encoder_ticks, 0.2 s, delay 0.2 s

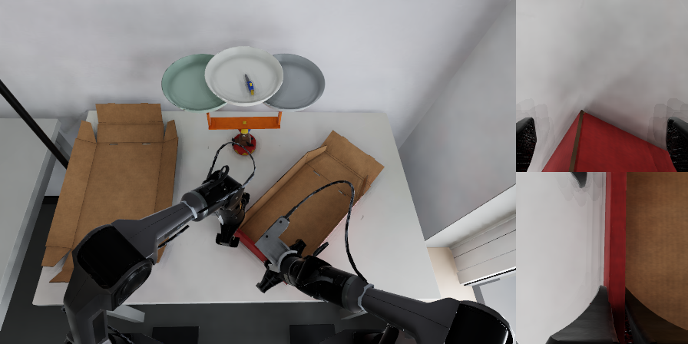R joints 53 86 -35 -11 18 17, 191 -57 44, 30 31 -90, 73 -68 1, 9. L joints -42 111 -78 -3 55 -117, 289 31 30, -1 -9 -100, 98 -20 1, 94. Camera -3 1 850, 48 -3 -87, 1 -100 3
2651,3031,1646,1922,2257,2237,9,1571,3307,1157,2014,2679,714,94

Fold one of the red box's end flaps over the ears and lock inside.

2648,3044,1654,1955,2239,2210,30,1560,3327,1130,2017,2693,701,94
